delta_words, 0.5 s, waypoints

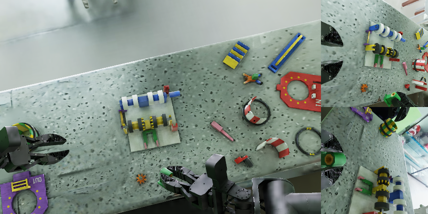R 20 904 89, -74 56 38, 65 44 62, 26. L -284 855 160, 68 69 25, 36 -1 -93, 26. Camera 1018, 0 95 31, 100 0 0

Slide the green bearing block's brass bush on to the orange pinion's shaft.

R left 9 tipnear 7 cw 7 tipright 2 close 26 L left 45 up 31 away 22 tipnear 3 ccw 2 tipleft 7 open 1
